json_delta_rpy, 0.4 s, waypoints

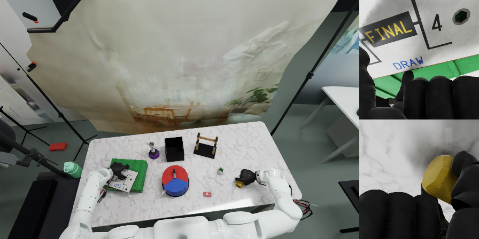R 330 -463 24, -21 23 -95, -72 -70 -1, 42, tips -3 -109 204, -2 -166 202, -9 -122 125, 3 -126 100, 12 -120 79. L 457 383 98, -17 -33 -93, 99 -8 -15, 62, tips -40 102 222, -32 175 205, -22 124 120, -8 125 110, 5 126 101. Camera -46 -7 1296, 62 -4 -78, -10 -99 -3

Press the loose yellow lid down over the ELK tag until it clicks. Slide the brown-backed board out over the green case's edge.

{"right": {"position": {"x": -0.8, "y": -2.2, "z": 0.5}, "rotation": {"roll": -0.4, "pitch": 0.3, "yaw": 0.3}, "grip": 0.30}, "left": {"position": {"x": -18.2, "y": 3.3, "z": -2.4}, "rotation": {"roll": 0.2, "pitch": 0.6, "yaw": -0.3}, "grip": 0.69, "thumb": {"thumb_x": 0.6, "thumb_y": 0.4, "thumb_z": 0.0}, "index": {"index_x": 0.7, "index_y": -0.7, "index_z": -0.1}}}
